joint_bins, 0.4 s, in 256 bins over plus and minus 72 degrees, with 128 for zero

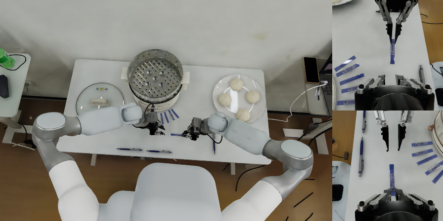R joints 14 43 -82 91 42 -19 -34, 425 -93 58, 1 49 -87, 100 -3 -1, 10. L joints -17 -53 84 -90 -50 21 29, 432 14 70, 1 -50 -86, -100 -1 -1, 25. Camera 59 -9 1381, 35 1 -93, 7 -100 1

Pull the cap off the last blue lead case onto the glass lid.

128 129 128 127 128 131 127 0 129 128 128 128 128 128 128 75
